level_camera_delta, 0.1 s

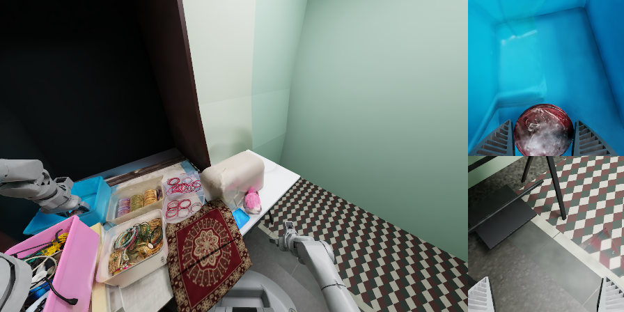R 267 851 377, 2 88 48, 100 -2 -1, 119. L -793 590 394, -36 90 25, 87 22 43, 68. Base. Camera 651, -1 55 84, 100 2 0

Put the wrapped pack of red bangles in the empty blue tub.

R500500500 L498508506501499502497 B500500500
